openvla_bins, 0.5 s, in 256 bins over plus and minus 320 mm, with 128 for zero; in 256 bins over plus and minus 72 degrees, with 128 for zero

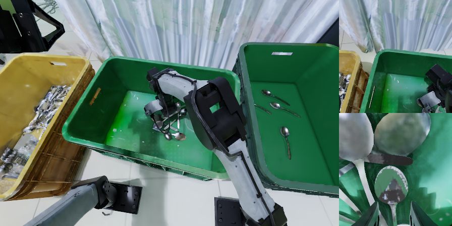R -12 -8 685, 3 43 90, -43 -81 40, 32. L -249 -153 248, 10 -49 87, 99 5 -9, 98. Camera 653, -6 -47 -88

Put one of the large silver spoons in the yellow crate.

132 125 126 129 129 130 84 128 128 128 128 128 128 255
